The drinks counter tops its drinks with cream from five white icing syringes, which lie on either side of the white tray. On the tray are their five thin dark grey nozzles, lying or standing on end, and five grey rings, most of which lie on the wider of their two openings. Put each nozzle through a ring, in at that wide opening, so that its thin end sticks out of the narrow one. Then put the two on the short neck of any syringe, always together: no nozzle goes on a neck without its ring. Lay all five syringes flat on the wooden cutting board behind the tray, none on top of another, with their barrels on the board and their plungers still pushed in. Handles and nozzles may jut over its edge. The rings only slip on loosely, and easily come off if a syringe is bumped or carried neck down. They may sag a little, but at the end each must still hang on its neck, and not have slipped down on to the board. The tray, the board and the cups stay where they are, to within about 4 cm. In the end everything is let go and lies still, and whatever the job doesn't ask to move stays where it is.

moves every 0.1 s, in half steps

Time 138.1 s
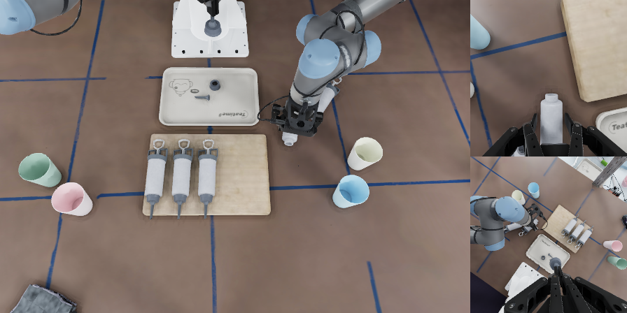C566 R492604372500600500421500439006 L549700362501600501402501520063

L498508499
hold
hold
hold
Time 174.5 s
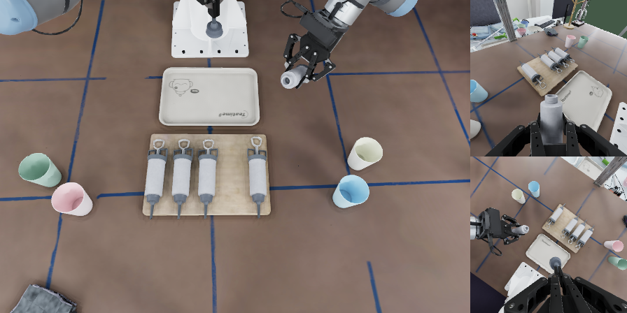C566 R493606373499600500421499439006 L538659376453580462428490569044

L287382463413516588490
L290382465412512585490
L307390468416510578490
L321398472422506572490
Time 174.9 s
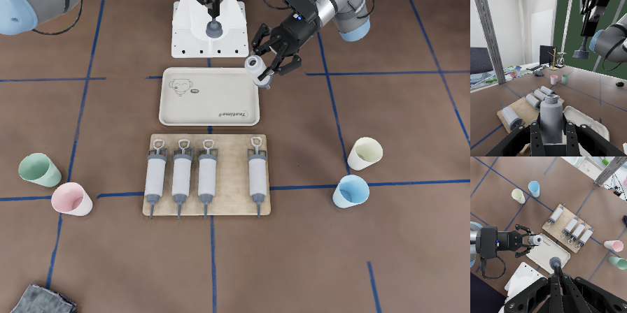C566 R493606373499600500421499439006 L512645371428540444437493577044

L350414478433504560490
L371428481443502552490
L405448487457500540490
L429462490468500530490
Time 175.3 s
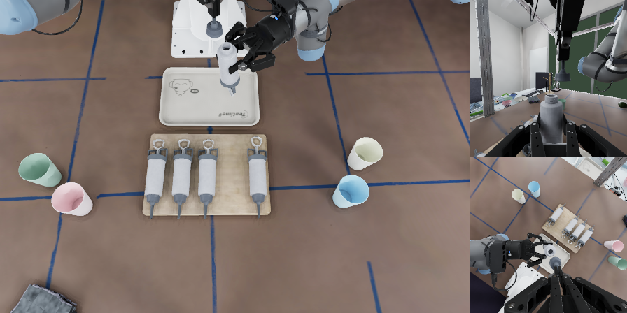C566 R493605373500600500421499438006 L496635369421508439439499579044

L455478494480500518490
L474488496488500512490
L487496499494500506490
L493500500
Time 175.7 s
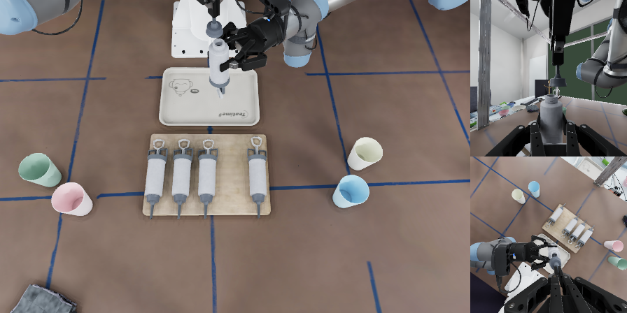C566 R493605372500600500421499439006 L492633368421499439439500579044

L496502502
hold
hold
hold
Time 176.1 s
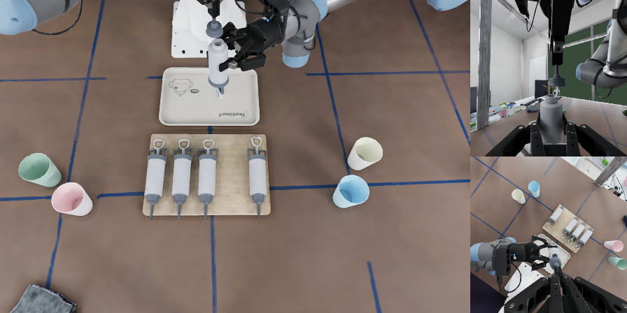C566 R493605372500600500421499438006 L492633368421498439439500579044

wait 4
R503508495
R508518491
R510526487
R512534484
R508538486
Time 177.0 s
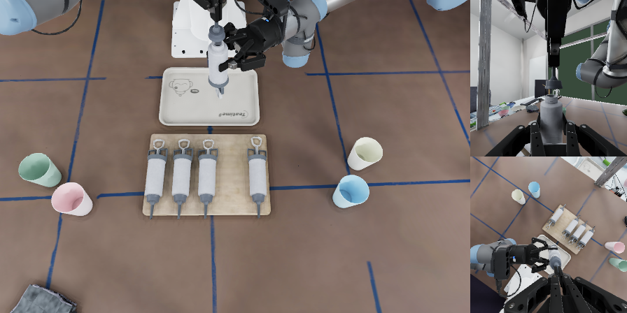C566 R494607371500600500421500438006 L492633368421498439439500579044

R505540491
R505536491
R507534492
R507526500
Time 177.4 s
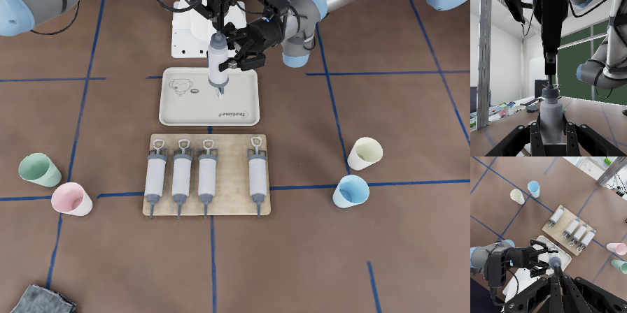C566 R495611370500600500421500438006 L492633368421498439439500579044

R508518510
R499512513
R489510514
R484508504
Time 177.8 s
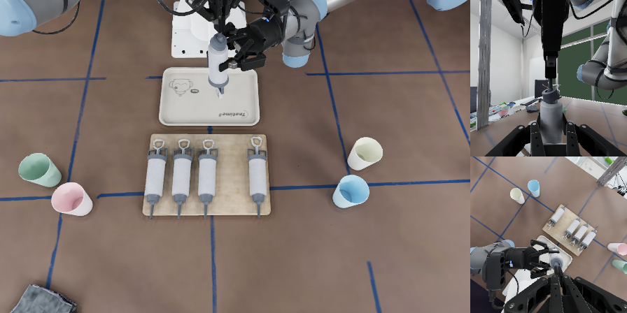C566 R495613371500600500421500438006 L492633368421498439439500579044

R481506496
R490504489
R500504484
R508502491
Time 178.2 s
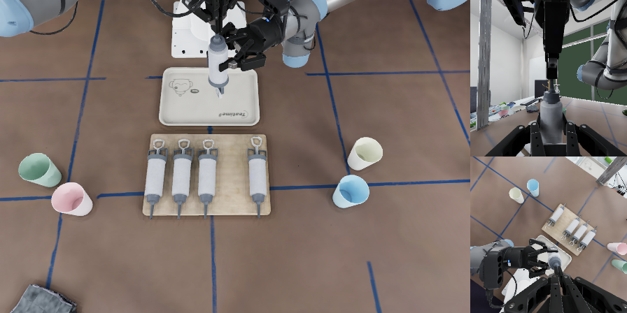C566 R494613370500600500421500438006 L492633368421498439439500579044

R513504498
R509502505
R503500511
R499502509
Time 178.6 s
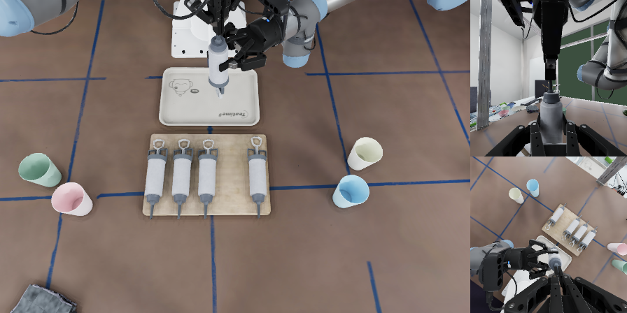C566 R495613370500600500421499439006 L492633368421498439439500579044

R497502505
R496502502
R497502501
R497504501
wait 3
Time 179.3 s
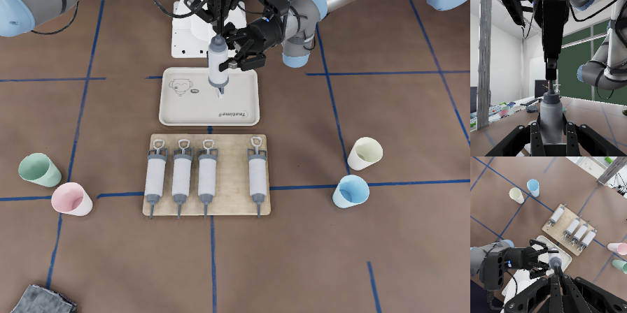C566 R495613370500600500421499439006 L492633368421498439439500579044

R497502501500500500540
R498500499500500500540
R500490500500500500540
R500480500500500500540
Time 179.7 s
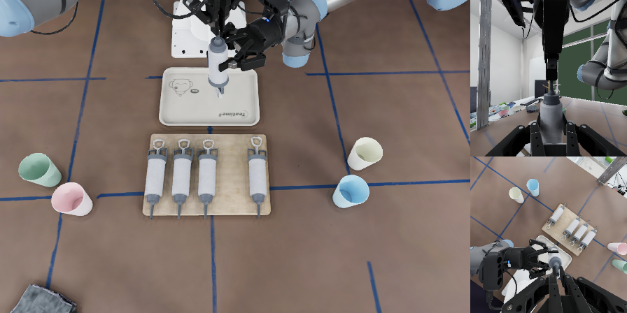C566 R494614370500600500421499439022 L492633368421498439439500579044

R496456502500500500537
R495434504500500500520
R474436517500500500505 L501504494504498498490
R451444527500500500505 L503510488510498495490
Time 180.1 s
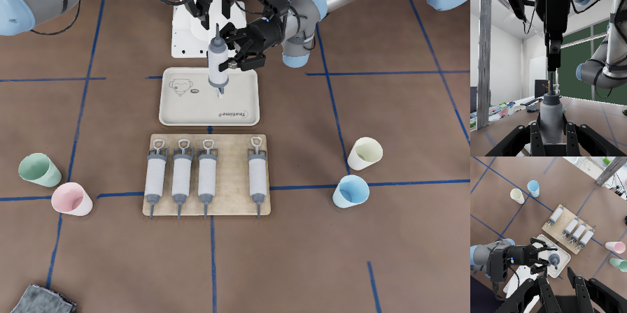C566 R493608371499600500421499439049 L492633368421499439439500579044

R414464546 L509522470525494489490
R381480562 L513534454538490483490
R347500565500510500500 L519554430558482474490
R322514564500518500500 L526570410573476467490
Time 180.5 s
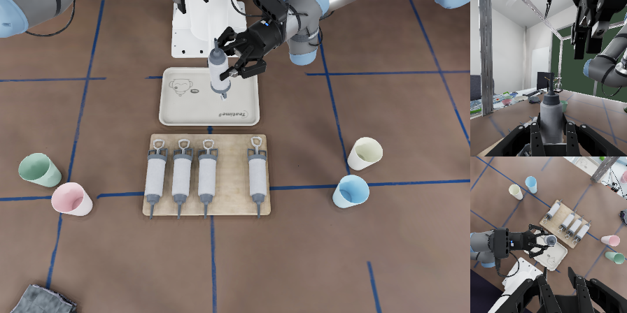C566 R480605377500600500421500439050 L492638363424514437436493576044

R305526546500534500500 L533588391587466459490
R295534527500546500500 L539600376599456455490
R289542509500558500500 L546608369604446451490
R287544494500566500500 L549610364606436447490
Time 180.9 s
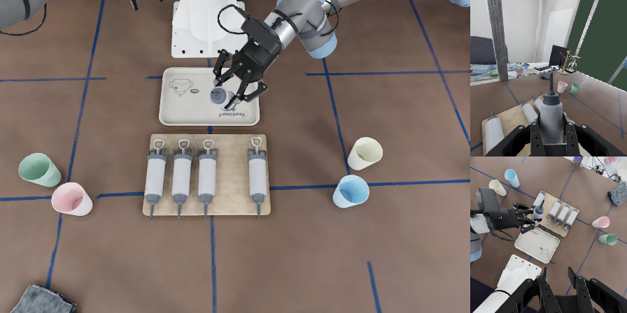C566 R456609381500600500411500454050 L495650349440552439422480560044

R296544487500566500500 L553610361602428442490
R304544485500566500500 L554608362599424440490
R327538485500558500500 L551612368592424441490
R349532487500552500500 L549614375584428441490
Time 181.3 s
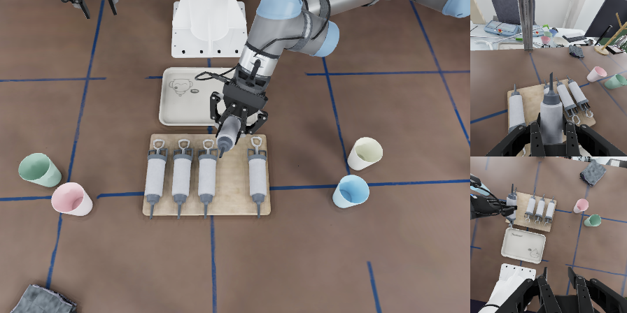C566 R432615380499600500402500479050 L501665332473585455405484526044

R387524490500540500500 L538616394574440451490
R416518492500530500500 L529616413563454461490
R446510496500518500500 L520614432553470474490
R470506496500510500500 L513610447543480484490
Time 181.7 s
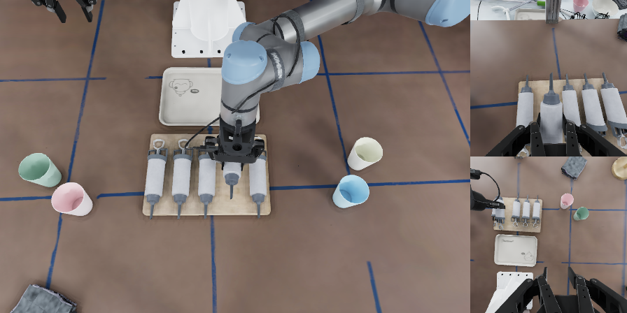C566 R421617379499600500400499493050 L504680321497598478400498502044

R485502498 L508596463536490491490
R494500499 L505582473530494497490
L501562482524498498490
L502548489522498499490
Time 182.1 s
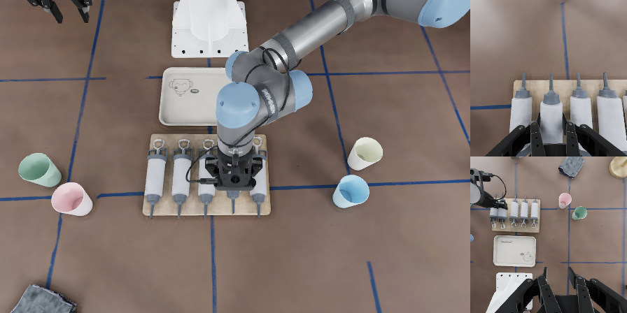C566 R419617378499600500400499494050 L505691318501600492400500499044

L501534494519500500490
L500526496516500500490
L500516496511500502490
L500508496506500501490
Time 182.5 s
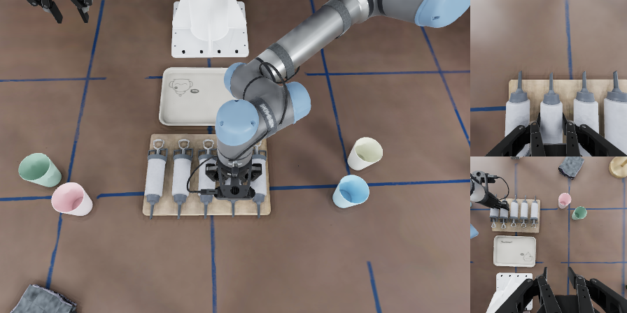C566 R419617378499600500400499494050 L505695318501600499400501499044

L500502496
hold
hold
L501500498500500500514
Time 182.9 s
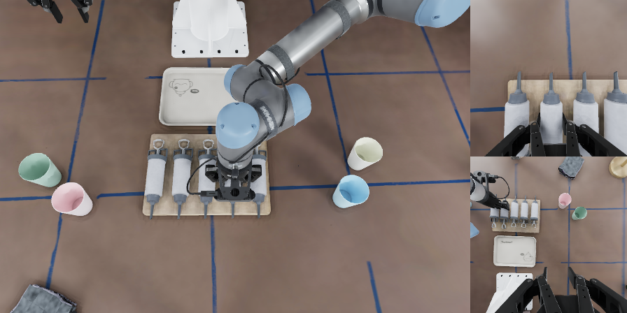C566 R419617378500600500400500494050 L505695317500600500400500499044

L501500498500500500508
L501500498500500500508
L501500498500500500508
L501490498
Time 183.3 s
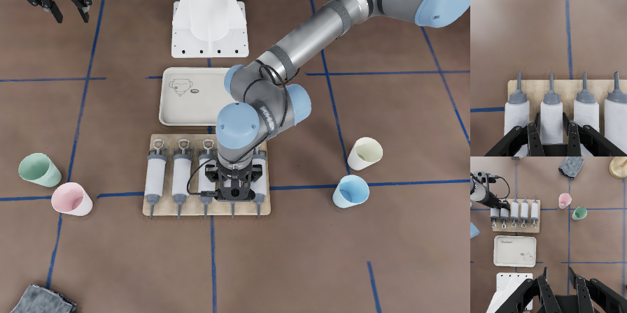C566 R419617378500600500400500494050 L505695317500600500400500499052

L501480498
L501450498
L502424497
L503386499
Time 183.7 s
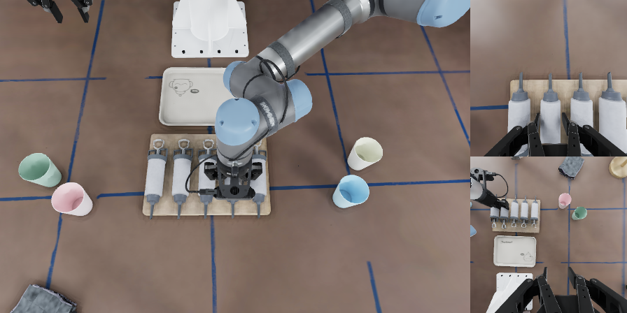C566 R419617378500600500400500494050 L505690317500600500400500499052

L503356502
L502338520
L502330539
L501344552
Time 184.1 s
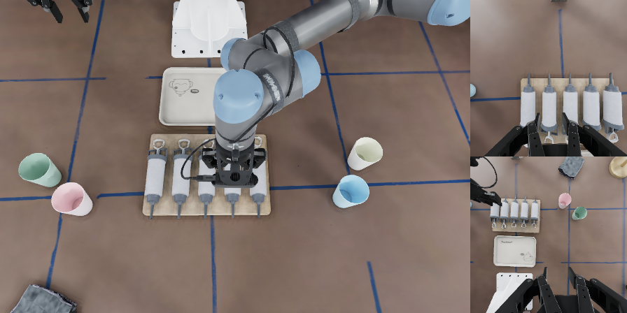C566 R419617378500600500400500494050 L504672319500600500400500499052

L502360559
L503392553
L503420542
L504448528
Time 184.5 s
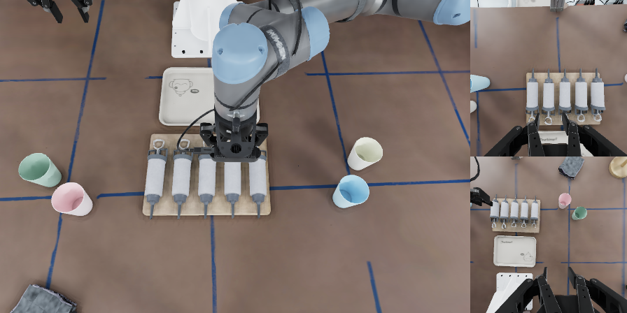C566 R419617378500600500400500494050 L504658326500600500400500499052

L504470516
L505484508
L503492502
L503496499
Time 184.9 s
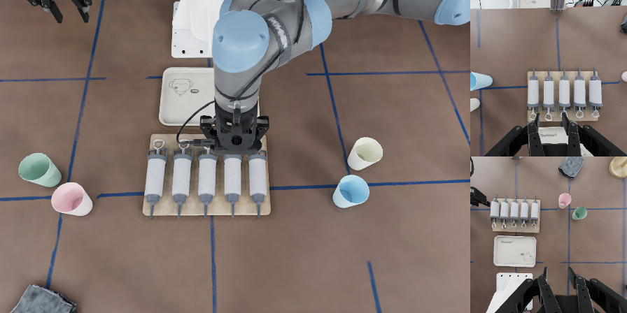C566 R419617378500600500400500494050 L504655327500600500400500499052

hold
hold
hold
hold
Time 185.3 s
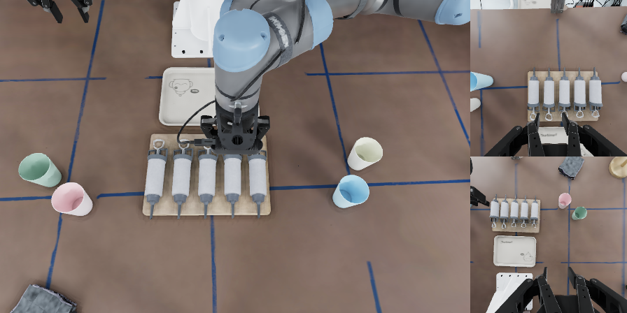C566 R419617378499600500400499494050 L504655327500600500400500499052

hold
hold
hold
hold
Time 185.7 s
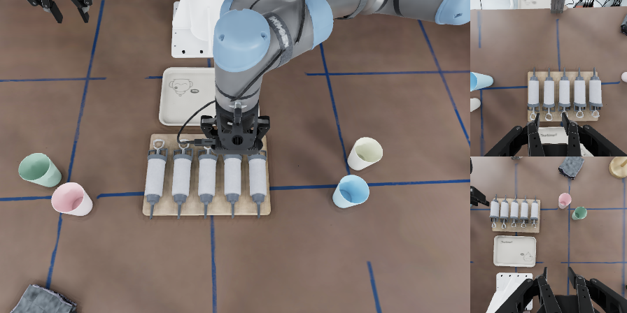C566 R419617378499600500400499494050 L504655327500600500400500499052

hold
hold
hold
hold
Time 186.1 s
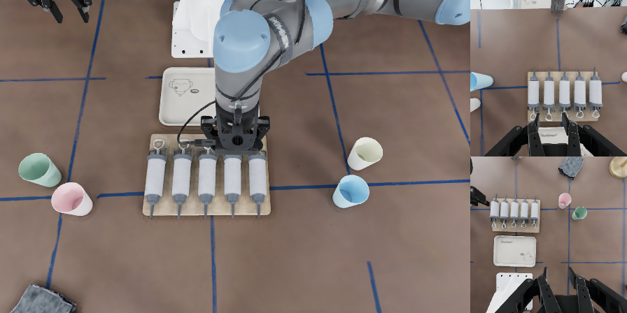C566 R419617378499600500400499494050 L505655327500600500400500499052

done
